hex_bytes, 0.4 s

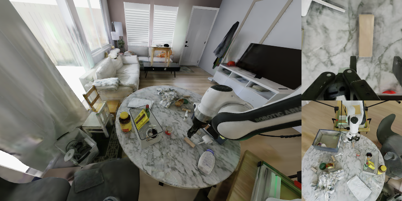R 291 510 306, 0 100 0, -79 0 -62, 50. Camera 609, 3 63 78, 100 -5 0

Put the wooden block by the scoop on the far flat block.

7E07ED9CC7F67FD7E56E5
